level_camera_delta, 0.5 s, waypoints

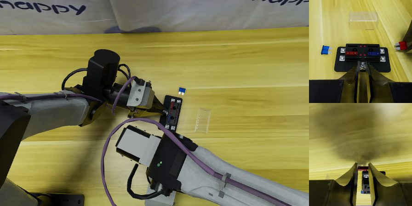R 32 582 17, 2 100 -5, -97 3 22, 18. L 9 582 119, 95 23 -22, -22 -1 -97, 10. Camera 605, -2 97 23, 100 2 0

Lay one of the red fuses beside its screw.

R496505502501502502482 L495512500497497505490
